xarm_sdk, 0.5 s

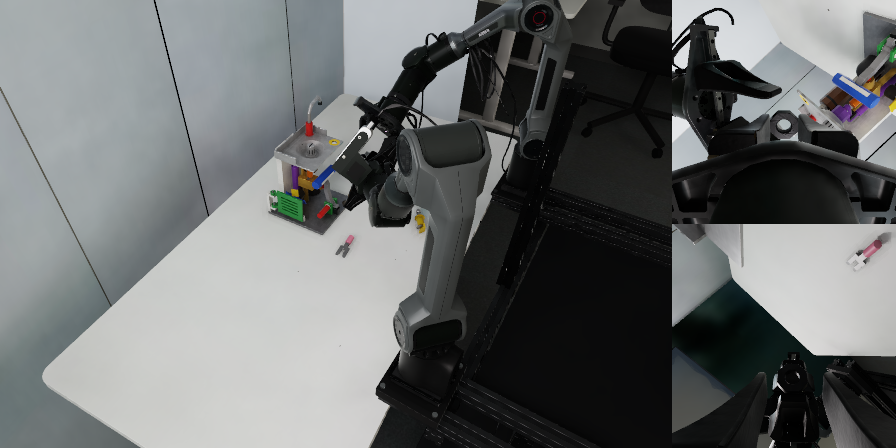R 280 -32 234, 6 86 -50, -71 -31 -63, 44. L 272 1 229, 60 -76 -26, 38 56 -74, 25. Camera -106 758 851, 37 -63 -69, -86 -51 0
right.set_servo_cartesian([279.7, -31.9, 233.9, -128.4, 36.4, -29.5])
right.set_gripper_position(373)
left.set_servo_cartesian([271.7, 1.1, 229.3, -109.7, 38.5, -154.3])
left.set_gripper_position(214)

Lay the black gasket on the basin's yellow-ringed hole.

right.set_servo_cartesian([284.8, -17.9, 225.0, -128.7, 35.9, -29.7])
right.set_gripper_position(378)
left.set_servo_cartesian([271.7, 1.1, 229.0, -109.7, 38.4, -154.3])
left.set_gripper_position(0)
